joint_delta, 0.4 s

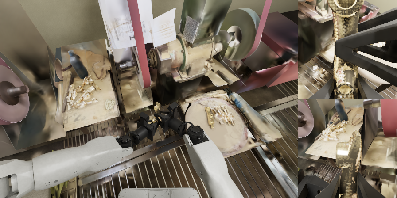R joints 12 -8 16 104 -12 -24 25, 496 13 294, 64 70 -30, 63 -71 -30, 22. L joints 31 48 -84 -100 65 -15 -10, 473 18 245, 65 -70 -31, -63 -72 31, 27. Torso joints -447. Base. Camera 160 61 963, 54 0 -84, -1 -100 0

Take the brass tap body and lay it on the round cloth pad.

R500503502497506495494478 L501499500500504502497529 B500500500
